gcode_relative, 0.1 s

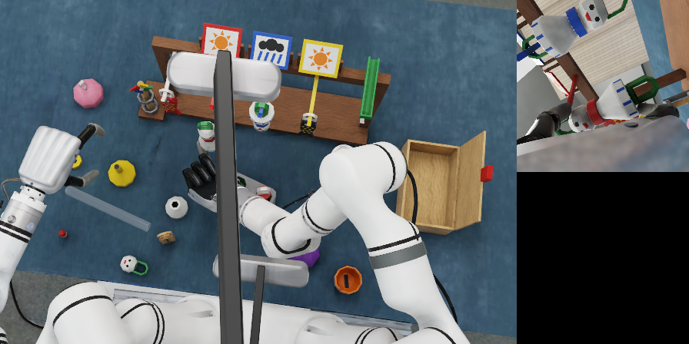R 363 131 193, 98 20 5, -5 45 -89, 80, tips -4 76 142, -13 145 153, -14 79 81, -30 80 71, -46 83 61. L 298 327 240, 33 -59 -73, 87 -11 48, 63, tips 3 79 136, 19 136 150, 18 80 81, 34 81 71, 54 79 71. Camera -4 -1 1354, 26 3 -97, 11 -99 0

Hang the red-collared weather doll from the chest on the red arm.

T1 G91 G1 X4.4 Y-0.6 Z-0.2 A0.8 B0.6 C0.6 S35.7
T2 G91 G1 X0.0 Y0.0 Z0.0 A0.0 B0.0 C0.0 S60.6
